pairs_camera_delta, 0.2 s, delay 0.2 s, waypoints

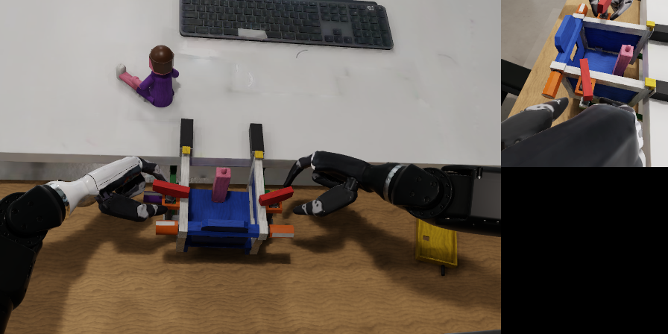R 63 45 830, -81 49 31, -28 -80 52, 37, tips -22 86 168, -23 142 175, -27 102 120, -46 104 116, -64 103 111. L -122 49 810, 80 43 43, 13 -81 58, 24, tips -6 92 164, -5 138 175, 7 99 121, 26 105 118, 44 109 116. Camera 713, 14 -57 -81

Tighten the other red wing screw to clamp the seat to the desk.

R: position x=-22 y=+14 z=+6 rotation rx=+0.2 ry=-0.3 rz=-0.3 grip=-2 thumb thumb_x=+0 thumb_y=+0 thumb_z=+0 index index_x=+0 index_y=+0 index_z=+0 | L: position x=+0 y=+1 z=+0 rotation rx=-0.3 ry=+0.5 rz=+0.4 grip=-24 thumb thumb_x=+0 thumb_y=-1 thumb_z=+0 index index_x=+0 index_y=+0 index_z=+0 middle middle_x=+0 middle_y=+0 middle_z=+0 little little_x=+0 little_y=+0 little_z=+0
